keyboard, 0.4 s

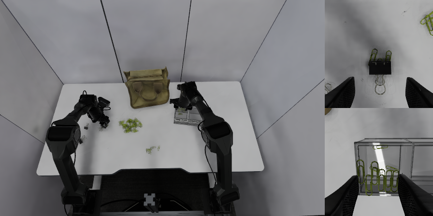R 106 913 541, -4 99 12, 99 6 -13, 46. L -344 968 486, 0 100 -1, 87 0 -49, 57. Camera 1030, 0 86 51, 100 0 0

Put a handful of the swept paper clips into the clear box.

R> f1 q1 x2 L> x1
